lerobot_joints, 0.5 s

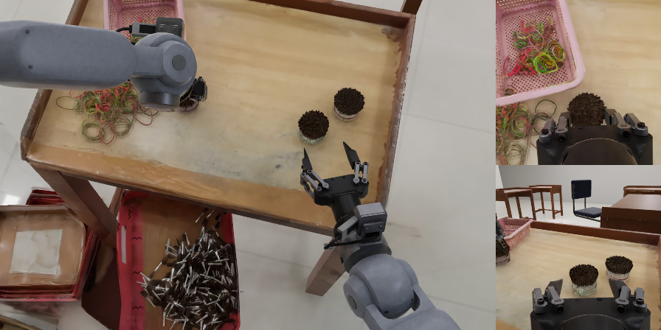R joints -13 56 -55 90 60 -1 11, 577 82 257, 67 66 -35, 70 -72 0, 71. L joints 144 36 -81 -92 -152 6 -52, 542 369 220, 32 20 -93, 51 -86 -1, 48. Camera 144 -44 1193, 33 22 -92, 56 -83 0
{"right_j1.pos": -12.6, "right_j2.pos": 56.1, "right_j3.pos": -55.3, "right_j4.pos": 89.6, "right_j5.pos": 60.2, "right_j6.pos": -1.4, "right_j7.pos": 11.2, "right_grip.pos": 80, "left_j1.pos": 144.2, "left_j2.pos": 36.4, "left_j3.pos": -80.9, "left_j4.pos": -91.5, "left_j5.pos": -152.2, "left_j6.pos": 6.1, "left_j7.pos": -51.5, "left_grip.pos": 54}

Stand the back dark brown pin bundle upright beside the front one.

{"right_j1.pos": -12.6, "right_j2.pos": 56.1, "right_j3.pos": -55.2, "right_j4.pos": 89.8, "right_j5.pos": 60.2, "right_j6.pos": -1.5, "right_j7.pos": 11.3, "right_grip.pos": 81, "left_j1.pos": 141.2, "left_j2.pos": 35.7, "left_j3.pos": -80.9, "left_j4.pos": -92.8, "left_j5.pos": -149.5, "left_j6.pos": 12.2, "left_j7.pos": -50.4, "left_grip.pos": 46}
